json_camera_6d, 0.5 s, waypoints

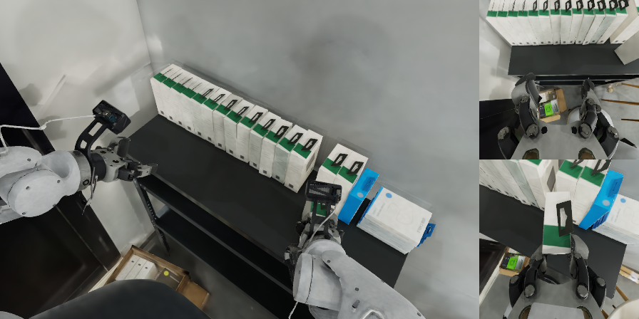R 184 140 751, 17 -27 95, 98 16 -13, 35. L -223 -3 718, 49 -16 86, 80 47 -37, 80. Camera 812, 0 -62 -78
{"right": {"position": [0.184, 0.140, 0.751], "rotation": [0.117, -0.951, -0.286, 0.979, 0.159, -0.130], "gripper": 0.035}, "left": {"position": [-0.223, -0.003, 0.718], "rotation": [0.341, -0.870, -0.355, 0.803, 0.466, -0.372], "gripper": 0.080}}

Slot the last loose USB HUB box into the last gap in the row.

{"right": {"position": [0.151, 0.115, 0.774], "rotation": [0.210, -0.929, -0.304, 0.932, 0.284, -0.225], "gripper": 0.024}, "left": {"position": [-0.223, -0.003, 0.718], "rotation": [0.341, -0.870, -0.356, 0.802, 0.467, -0.372], "gripper": 0.080}}
